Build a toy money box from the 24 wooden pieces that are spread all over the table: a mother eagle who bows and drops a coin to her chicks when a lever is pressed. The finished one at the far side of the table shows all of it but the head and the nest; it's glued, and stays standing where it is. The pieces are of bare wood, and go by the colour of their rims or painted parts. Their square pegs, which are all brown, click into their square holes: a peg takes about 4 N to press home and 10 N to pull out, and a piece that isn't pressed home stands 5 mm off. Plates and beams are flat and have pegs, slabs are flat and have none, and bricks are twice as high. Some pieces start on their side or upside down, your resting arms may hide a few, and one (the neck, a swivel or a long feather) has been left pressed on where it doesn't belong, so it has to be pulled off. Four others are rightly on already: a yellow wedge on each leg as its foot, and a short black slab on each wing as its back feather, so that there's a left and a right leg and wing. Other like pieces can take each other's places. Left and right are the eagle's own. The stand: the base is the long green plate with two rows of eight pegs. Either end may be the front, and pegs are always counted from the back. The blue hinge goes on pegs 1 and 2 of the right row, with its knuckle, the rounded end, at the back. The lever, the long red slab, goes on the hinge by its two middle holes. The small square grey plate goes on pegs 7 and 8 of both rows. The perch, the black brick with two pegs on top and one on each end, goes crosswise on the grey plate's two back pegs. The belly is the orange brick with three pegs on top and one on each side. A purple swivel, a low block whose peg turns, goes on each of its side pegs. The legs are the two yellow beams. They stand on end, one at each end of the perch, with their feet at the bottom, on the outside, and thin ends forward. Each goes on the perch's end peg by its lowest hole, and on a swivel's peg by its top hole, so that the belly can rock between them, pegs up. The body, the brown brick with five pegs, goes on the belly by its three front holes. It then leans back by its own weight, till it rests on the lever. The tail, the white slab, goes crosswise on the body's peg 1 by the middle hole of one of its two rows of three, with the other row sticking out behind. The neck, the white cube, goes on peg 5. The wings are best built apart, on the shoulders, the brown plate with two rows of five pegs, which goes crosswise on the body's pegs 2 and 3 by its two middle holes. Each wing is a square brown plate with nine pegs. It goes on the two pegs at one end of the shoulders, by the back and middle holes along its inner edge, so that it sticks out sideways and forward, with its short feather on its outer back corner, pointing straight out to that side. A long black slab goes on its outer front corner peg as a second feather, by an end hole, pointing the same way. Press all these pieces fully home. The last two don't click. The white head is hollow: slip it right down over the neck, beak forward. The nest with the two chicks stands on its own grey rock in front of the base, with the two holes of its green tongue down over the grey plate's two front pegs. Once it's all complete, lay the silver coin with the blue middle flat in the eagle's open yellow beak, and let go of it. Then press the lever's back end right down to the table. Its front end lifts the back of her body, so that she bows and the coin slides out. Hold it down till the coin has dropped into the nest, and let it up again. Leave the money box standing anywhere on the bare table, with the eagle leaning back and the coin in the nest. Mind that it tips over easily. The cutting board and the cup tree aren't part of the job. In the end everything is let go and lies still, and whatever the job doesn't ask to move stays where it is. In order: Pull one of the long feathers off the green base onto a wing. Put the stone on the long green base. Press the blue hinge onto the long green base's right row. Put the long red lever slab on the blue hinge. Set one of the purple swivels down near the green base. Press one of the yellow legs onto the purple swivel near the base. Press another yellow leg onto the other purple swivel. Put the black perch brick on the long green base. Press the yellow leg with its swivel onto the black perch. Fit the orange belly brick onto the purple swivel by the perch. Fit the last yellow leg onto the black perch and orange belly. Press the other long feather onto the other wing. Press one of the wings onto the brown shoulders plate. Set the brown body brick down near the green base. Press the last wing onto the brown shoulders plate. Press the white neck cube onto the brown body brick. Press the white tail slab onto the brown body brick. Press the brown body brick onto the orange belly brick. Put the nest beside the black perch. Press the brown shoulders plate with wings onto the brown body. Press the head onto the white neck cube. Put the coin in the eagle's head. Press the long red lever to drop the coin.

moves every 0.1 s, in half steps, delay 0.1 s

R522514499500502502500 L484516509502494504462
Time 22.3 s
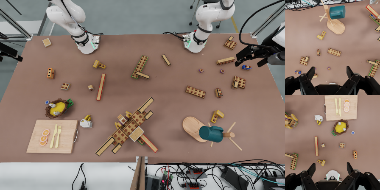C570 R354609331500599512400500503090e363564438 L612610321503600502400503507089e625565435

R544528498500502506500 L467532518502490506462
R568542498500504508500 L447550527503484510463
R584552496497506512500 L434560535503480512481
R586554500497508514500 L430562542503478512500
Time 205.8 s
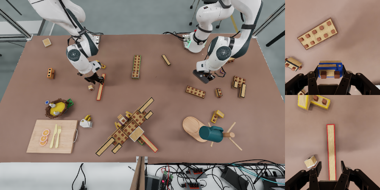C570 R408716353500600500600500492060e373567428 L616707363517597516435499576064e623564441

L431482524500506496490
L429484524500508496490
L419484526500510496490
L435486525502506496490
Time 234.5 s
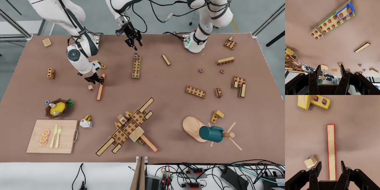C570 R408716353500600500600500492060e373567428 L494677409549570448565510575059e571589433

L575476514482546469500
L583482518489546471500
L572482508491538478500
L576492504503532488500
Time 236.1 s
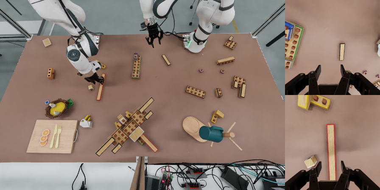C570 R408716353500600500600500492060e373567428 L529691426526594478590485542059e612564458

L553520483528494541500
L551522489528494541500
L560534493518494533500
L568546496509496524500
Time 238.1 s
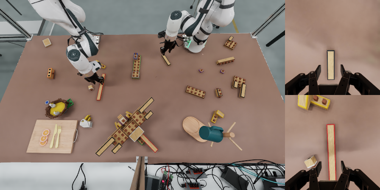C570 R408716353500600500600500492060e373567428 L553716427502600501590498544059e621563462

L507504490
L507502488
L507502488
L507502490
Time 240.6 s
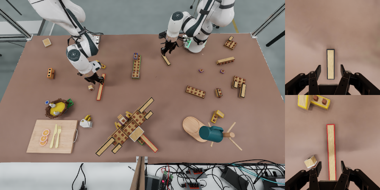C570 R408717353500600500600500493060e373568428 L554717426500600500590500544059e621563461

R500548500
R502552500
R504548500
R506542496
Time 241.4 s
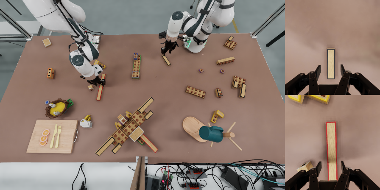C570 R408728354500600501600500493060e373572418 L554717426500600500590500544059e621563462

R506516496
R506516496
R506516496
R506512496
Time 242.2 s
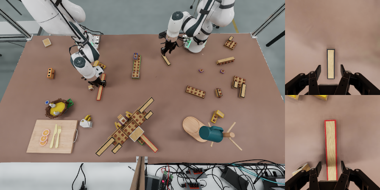C570 R408732354500600501600500493060e373574414 L554717426500600500590500544059e621563462

R506498496
R504498498
hold
hold
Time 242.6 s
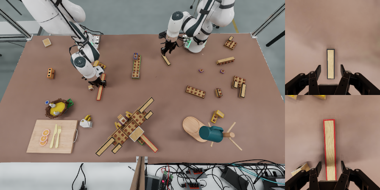C570 R408732354500600500600500493060e374574414 L554717426500600500590500544059e621563462

hold
R498500500500500500460
R498500500500500500460
R500500500500500500460
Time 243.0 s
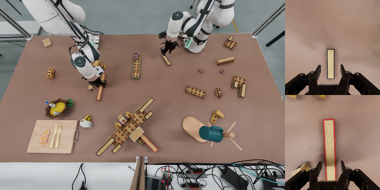C570 R408732354500600500600500492052e374574414 L554717426500600500590500544059e621563462

R500500502500500500460
R500500502500500500469
R500500502500500500469
R500500502500500500469
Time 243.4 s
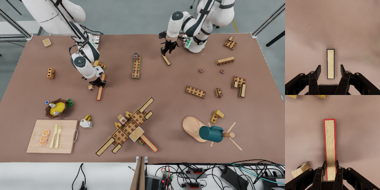C570 R408732354500600500600500492032e374574414 L554717426500600500590500544059e621563462

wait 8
R500494502 L479496485
R500488502 L456492470
R500478502 L459478446500488500500
R500468502 L469468432504478500500
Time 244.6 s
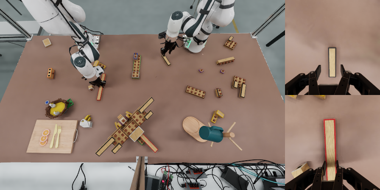C570 R408732354500600500600500492032e374574414 L552715423500600498589501545059e621563461

R500460502 L484468429504474500500
R502446508 L508464428504472500500
R501436514 L526458431504470500500
R503428520 L540452432502470500500
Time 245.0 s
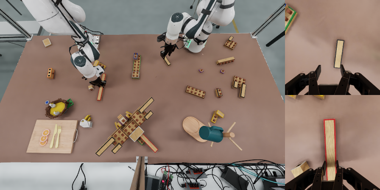C570 R410730353500600499600500493032e374573416 L552711412500600500583500556059e621563461

R499434522 L533458450500476502500
R510436541 L535456450500476502500
R517438559 L537456450500474502500
R526438577 L545454444502472502500
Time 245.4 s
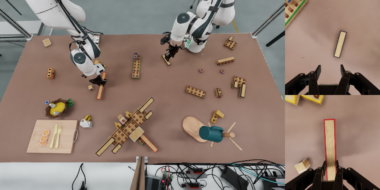C570 R413723354500600499600500492032e374570422 L558704403501600500575500566059e626563465

R518446571 L535462452502476502500
R522448577 L537460450500476502500
R528452584 L537458446500476502500
R539454592 L541454440500472500500
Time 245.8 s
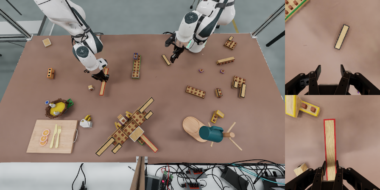C570 R418718360501600499600499492032e375568428 L564699397500600500566500575059e629563469

R530460582 L533460448502478500500
R532462582 L533458446502476502500
R532464584 L535458444502474502500
R537466590 L541454436502472502500
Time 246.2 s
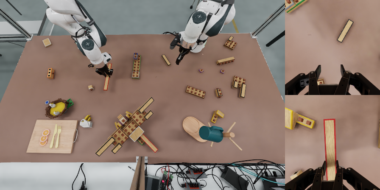C570 R427715371501600500600499494031e377565437 L572692388500600499555500584059e630564473

R528470578 L533462446502478502500
R528470578 L533460444502476502500
R530470580 L535458444502476502500
R536470586 L539454436502472500500
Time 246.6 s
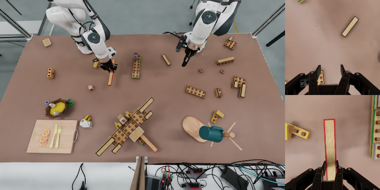C570 R435713380501600500600499494031e378564442 L579686380500600500543500590059e630564474

R526472573 L531462446502478500500
R528470576 L533460442502476502500
R528470576 L533460440502476502500
R534470584 L539458434502472502500
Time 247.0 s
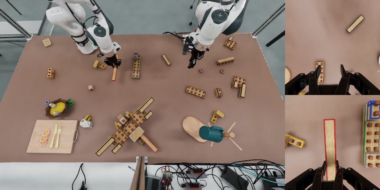C570 R443711390501600500600499494031e379564447 L586680372500600499531501595059e630564474

R526472571 L531466444502478502500
R528470572 L529468441502478502500
R530468572 L529470439504478502500
R538466578 L531468434504476502500
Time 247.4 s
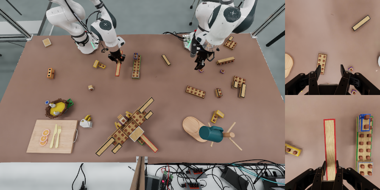C570 R449709399501600500600499494031e379564451 L592674366500600498520502598059e629564474

R531468568 L523476441506480502500
R537466568 L519484443506484502500
R541464568 L513490447506486500500
R548464575 L513492447506486500500
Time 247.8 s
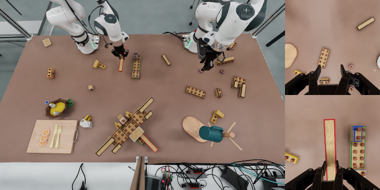C570 R456707409500600499600499494031e379563455 L599667359500600498507502600059e628564472

R539466564 L506498452506488500500
R539472566e496500540 L500504462506494502500
R535478560 L491510472506498502500
R531482558 L489514477
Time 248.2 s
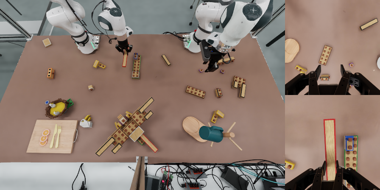C570 R463705417501600499600499494031e380563457 L602665355501600498502502600059e628563470

R527484549 L487514479
R518488535 L487514479
R513498525 L487514479
R507508516 L487514481
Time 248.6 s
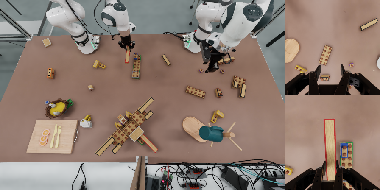C570 R469703426502600498600498493031e380564458 L602665355501600498501502600059e628563468

R505514512 L489514485
R505518510 L492510492
R509520511 L494506498
R513520511 L496500502
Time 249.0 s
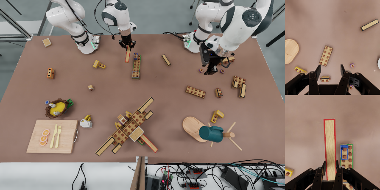C570 R469704428500600498600499492031e381564457 L601667352500600501502499600059e627563464

R515520511 L498496506
R514516509 L498494506
R510510507 L498494508
R508506504 L498494508
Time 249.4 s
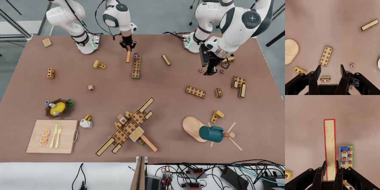C570 R470707429500600498600500492031e383564454 L601667352500600501502499600059e627563463

R506502502 L498494508
R506500500 L498496508
R506500500 L498498508
R504500500 L498502508
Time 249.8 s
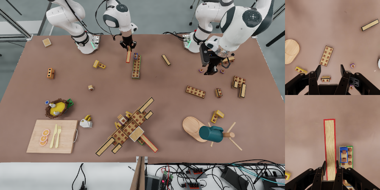C570 R471707429500600499600500492031e383564453 L601666351500600500502500600059e627563464

L499504510
L500506508
L500504506
hold
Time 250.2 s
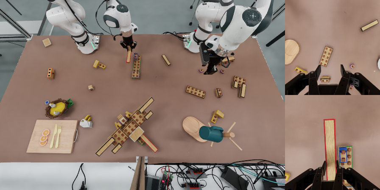C570 R471707429501600500600499492031e384564452 L600666352500600500501500600059e627563464

hold
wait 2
R516510499
R536518498
R536520500
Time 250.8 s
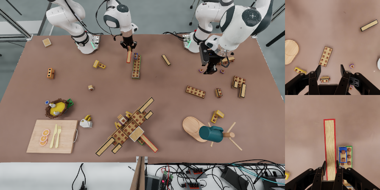C570 R472707429500600498600500493031e384565451 L600666353500600500502500600059e627563465

R544526506506502498490
R542528504508502500490
R540526502506502500490
R532520506506504500490
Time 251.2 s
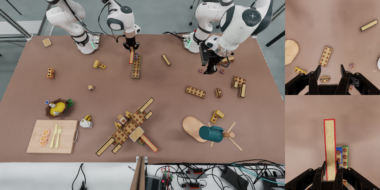C570 R477710428500600498600500494031e388567442 L600666353500600500502500600059e627563465

R528518509
R524514509
R522512509
R516508509
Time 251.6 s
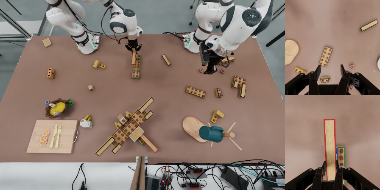C570 R481712428501600501600499494031e391569435 L601666353500600500502500600059e627563465

R510512509
R506516506
R502518506
R502518508
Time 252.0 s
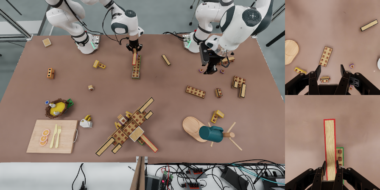C570 R483713428500600501600500494031e392571433 L601666353500600500502500600059e627563465

R504514508
R506510508
R506506508
R506504508
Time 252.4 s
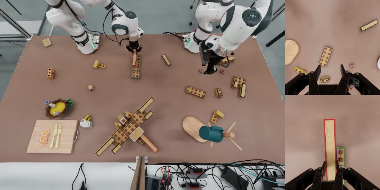C570 R482715428499600501600501494031e393572431 L601666353500600500502500600059e627563465

R506502508
R506502508
R506502506
R504502504
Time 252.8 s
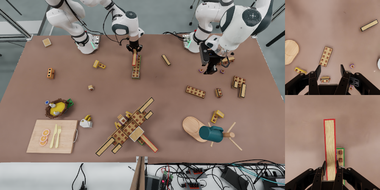C570 R482716428499600501600501493031e394572431 L600666353500600500502500600059e627563465

hold
hold
hold
hold
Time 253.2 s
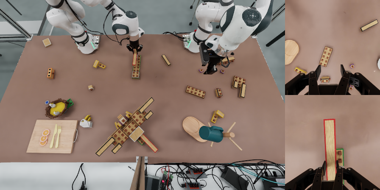C570 R483716429500600500600500493031e394572432 L600666353500600500502500600059e627563465

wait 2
R498502502
R498506502
R498508502
R498510502
R498508502
R498504502
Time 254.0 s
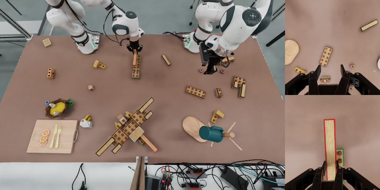C570 R483716429500600500600500493031e395572431 L600666353500600500502500600059e627563465

hold
hold
R500500500
R500502500
R498504500
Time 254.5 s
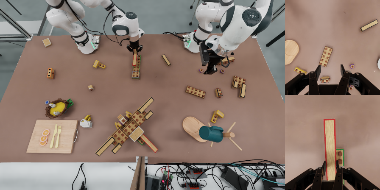C570 R483717429500600501600500493031e395572431 L600666353500600500502500600059e627563465

R498506500
R498508500
R496510502
R496510502
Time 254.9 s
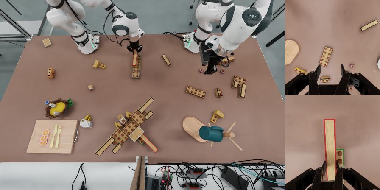C570 R483717429500600500600500493031e395573431 L600666353500600500502500600059e627563465

R494510502
R494508502
R494506502
R494504502
